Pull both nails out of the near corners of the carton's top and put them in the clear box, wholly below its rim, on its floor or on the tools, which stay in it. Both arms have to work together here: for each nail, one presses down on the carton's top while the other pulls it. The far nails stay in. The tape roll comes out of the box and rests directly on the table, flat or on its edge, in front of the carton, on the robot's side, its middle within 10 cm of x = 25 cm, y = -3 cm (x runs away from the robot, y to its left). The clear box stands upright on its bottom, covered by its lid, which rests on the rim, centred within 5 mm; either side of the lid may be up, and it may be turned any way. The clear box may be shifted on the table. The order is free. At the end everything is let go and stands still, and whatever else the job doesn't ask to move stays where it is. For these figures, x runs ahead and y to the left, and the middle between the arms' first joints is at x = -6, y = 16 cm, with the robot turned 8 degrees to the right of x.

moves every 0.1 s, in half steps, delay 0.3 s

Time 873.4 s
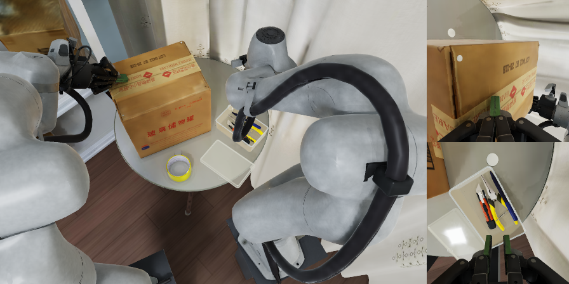C564 R528724390497600504593502536020e555598289 L429695398570559540552420529000e427600275

R433368492498546499500 L495530494496500505500
R420406488498542499500 L495530494496500505500
R414438487497536497500 L495530494496500505500
R415464485496534499500 L495530494496500505500
R436482491496524499500 L495530494496500505500
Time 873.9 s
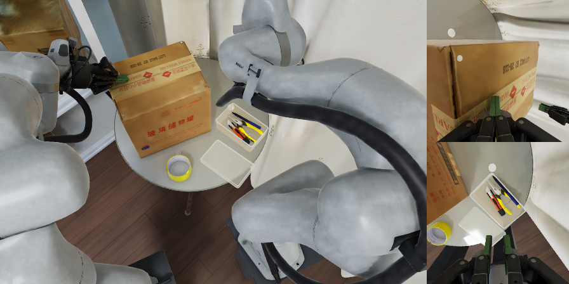C564 R521694390498600505599502512020e559602275 L429695398570559540552420529000e427600275

R432494490496522499500 L495530494496500505500
R426500490496522499500 L495530494496500505500
R412504486496524499500 L495530494496500505500
R426506490496520499500 L495530494496500505500
R423506492496520499500 L495530494496500505500
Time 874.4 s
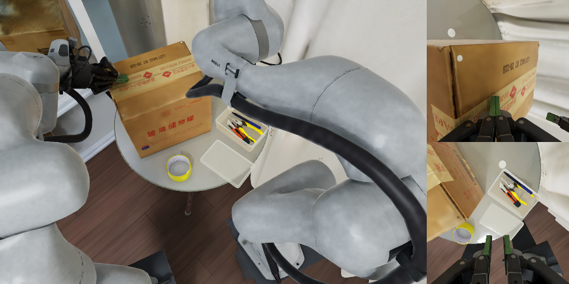C564 R507686386499600505600501495020e556602274 L429695398570559540552420529000e427600275

R419508490496520499500 L495530494496500505500
R410508487496522501500 L495530494496500505500
R425508492496518499500 L495530494496500505500
R423508493496518499500 L495530494496500505500
R419508492496520499500 L495530494496500505500
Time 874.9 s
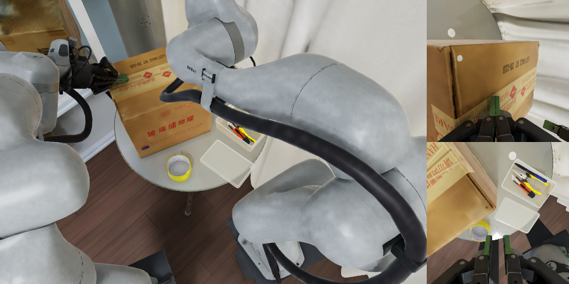C564 R492685382499600504598501483020e553600277 L429695398570559540552420529000e427600275

R409508489496522501500 L495530494496500505500
R423510493496518501500 L495530494496500505500
R421510493496520501500 L495530494496500505500
R416510494496522499500 L495530494496500505500
R407510491496524499500 L495530494496500505500
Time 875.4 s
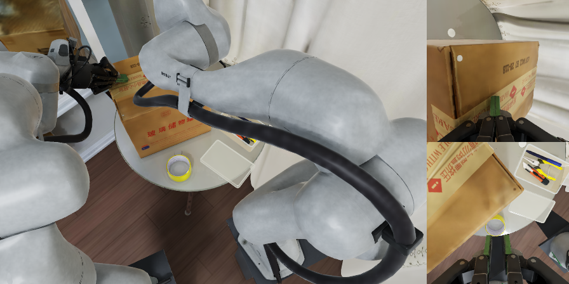C564 R478685378500600503596501472020e549598281 L429695398570559540552420529000e427600275

R420510495496518499500 L495530494496500505500
R418510494496518501500 L495530494496500505500
R414510493496520501500 L495530494496500505500
R405510490496522501500 L495530494496500505500
R421510493496518501500 L495530494496500505500
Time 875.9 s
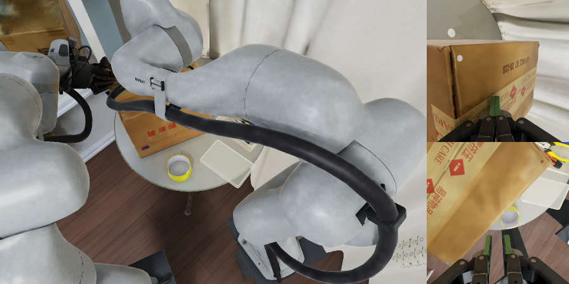C564 R463685374500600502592501462020e543597286 L429695398570559540552420529000e427600275

R417516490496518501500 L495530494496500505500
R419520490496516501500 L495530494496500505500
R419522490498514501500 L495530494496500505500
R425524492498512501500 L495530494496500505500
R440522499498510501500 L495530494496500505500
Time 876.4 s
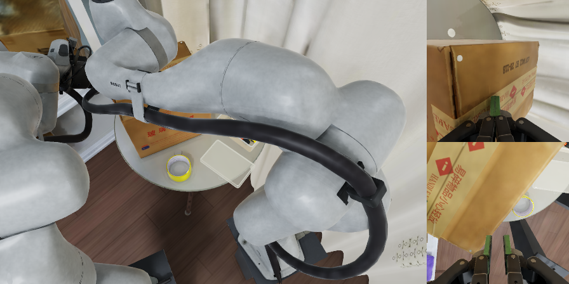C564 R449685371500600501588500452020e538596291 L429695398570559540552420529000e427600275

R449522501499508502500 L495530494496500505500
R457522506499506502500 L495530494496500505500
R461522505 L495530494496500505500
R465520506 L495530494496500505500
R467520507 L495530494496500505500
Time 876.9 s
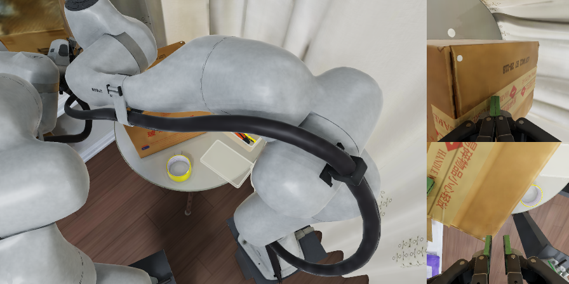C564 R439687367501600500585499448020e533596296 L429695398570559540552420529000e427600275

R469520507 L495530494496500505500
R470520508 L495530494496500505500
R470522508 L495530494496500505500
R476520510 L495530494496500505500
R481518513 L495530494496500505500
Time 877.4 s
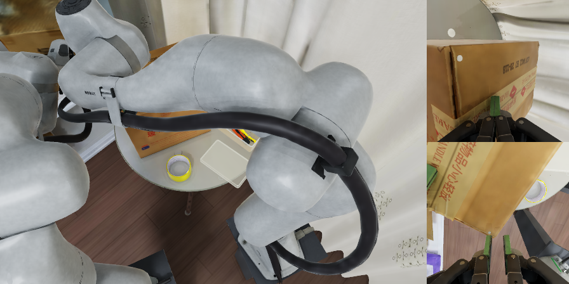C564 R435688365501600499585499448020e531596298 L429695398570559540552420529000e427600275

R485516514 L495530494496500505500
R487514517 L495530494496500505500
R489514516 L495530494496500505500
R492512514 L495530494496500505500
R495508511 L495530494496500505500
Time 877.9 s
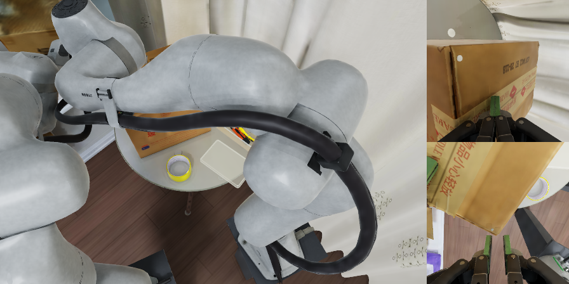C564 R433689364500600499585499447020e530596299 L429695398570559540552420529000e427600275

R500504508 L495530494496500505500
R501500504 L495530494496500505500
R503498503 L495530494496500505500
R502498501 L495530494496500505500
L495530494496500505500
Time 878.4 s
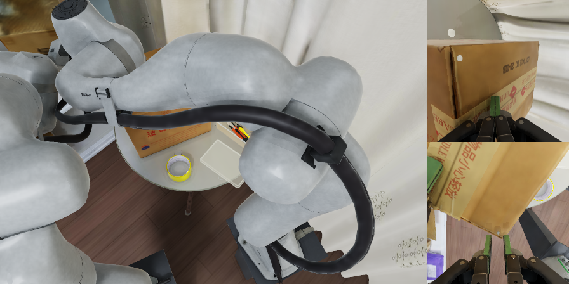C564 R431691366500600500584500446020e528596300 L429695398570559540552420529000e427600275

L495530494496500505500
L495530494496500505500
L495530494496500505500
L495530494496500505500
L495530494496500505500
L495530494496500505500
L495530494496500505500
R502510499 L495530494496500505500
R502520499 L495530494496500505500
R502526499 L495530494496500505500
R502532499 L495530494496500505500
R502534499 L495530494496500505500
R502530499 L495530494496500505500
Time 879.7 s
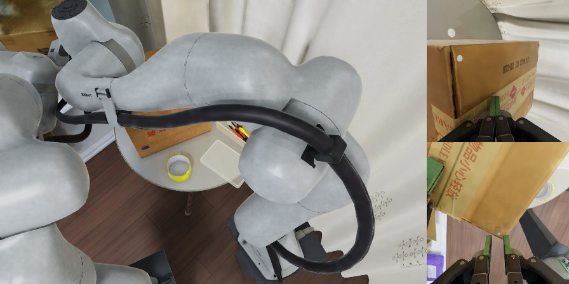C564 R431691366500600500585500447020e528596301 L429695398570559540552420529000e427600275

R502528499 L495530494496500505500
R501526498 L495530494496500505500
R501524498 L495530494496500505500
R501520498 L495530494496500505500
R502516499 L495530494496500505500
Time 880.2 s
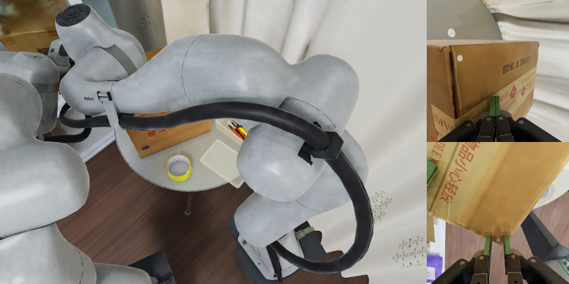C564 R432695366500600500585500447020e528597301 L429695398570559540552420529000e427600275

R502512499 L495530494496500505500
R502510499 L495530494496500505500
R502510499 L495530494496500505500
R502510499 L495530494496500505500
R502510499 L495530494496500505500
R503510497 L495530494496500505500
R503510497 L495530494496500505500
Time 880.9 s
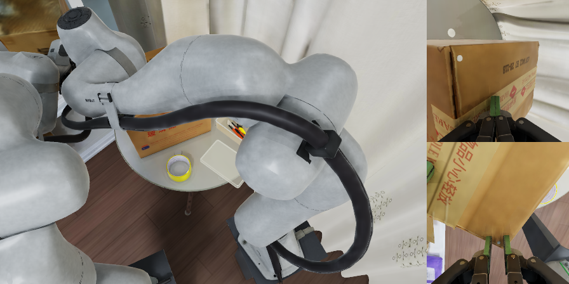C564 R431696366500600500585500447020e527597302 L429695398570559540552420529000e427600275

R503510497 L495530494496500505500
R503510497 L495530494496500505500
R503510497 L495530494496500505500
R503510497 L495530494496500505500
R503510497499500498480 L495530494496500505500
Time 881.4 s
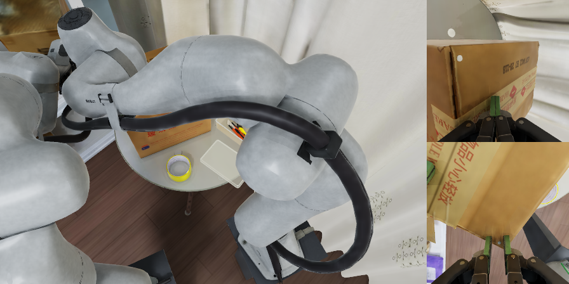C564 R431696366499600500584501447020e527597302 L429695398570559540552420529000e427600275

R503510497499500498480 L495530494496500505500
R505510497499500498483 L495530494496500505500
R506510495499500498493 L495530494496500505500
R502510499 L495530494496500505500
R502510499 L495530494496500505500
R502510499 L495530494496500505500
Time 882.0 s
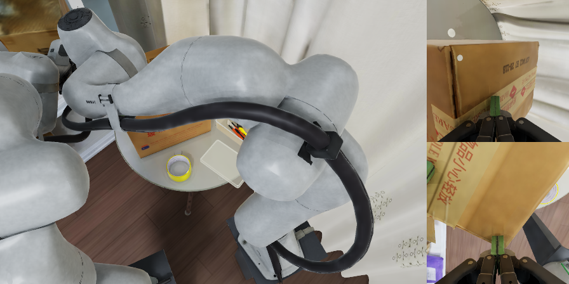C564 R431696366499600501584501446004e528597301 L429695398570559540552420529000e427600276

R502510499 L495530494496500505500
R502510499 L495530494496500505500
R502510499 L495530494496500505500
R502510499 L495530494496500505500
R502510499 L495530494496500505500
R502510499 L495530494496500505500
R502510499 L495530494496500505500
R502510499 L495530494496500505500
R502510499 L495530494496500505500
R502510499 L495530494496500505500
R502510499 L495530494496500505500
R502510499 L495530494496500505500
R502510499 L495530494496500505500
R502510499 L495530494496500505500
R502510499 L495530494496500505500
R502510499 L495530494496500505500
R502510499 L495530494496500505500
R502484499 L495530494496500505500
R502460499 L495530494496500505500
R502436499 L495530494496500505500
R502410499 L495530494496500505500
R512392502 L495530494496500505500
R519386506500496500496 L495530494496500505500
R548408514500492500496 L495530494496500505500
R576434519498484499496 L495530494496500505500
R596454522496480499496 L495530494496500505500
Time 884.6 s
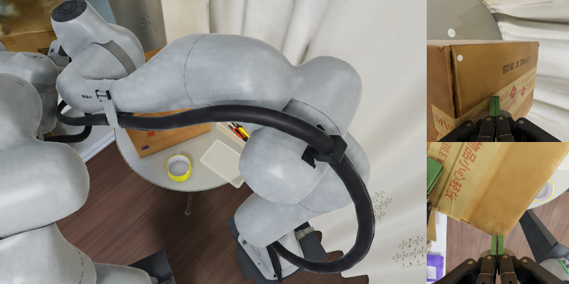C564 R432689366500600501584500446004e529596300 L429695398570559540552420529000e427600276

R604466523498478499496 L495530494496500505500
R607470520498478501496 L495530494496500505500
R606472515499476502496 L495530494496500505500
R581472508499480502496 L495530494496500505500
R583472508499480502496 L495530494496500505500
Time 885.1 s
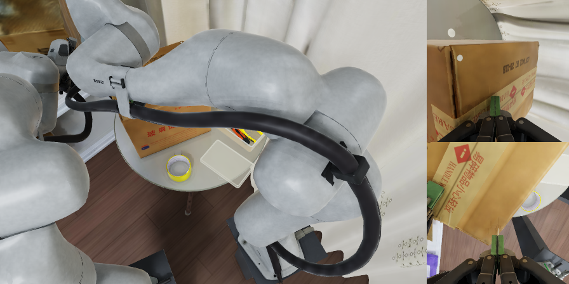C564 R444683371501600501588500453004e535596295 L429695398570559540552420529000e427600276

R587472509499478502496 L495530494496500505500
R598472515499476502496 L495530494496500505500
R582472512502482501496 L495530494496500505500
R584472511502482501496 L496510493
R586472511502480501496 L497490491497498503500
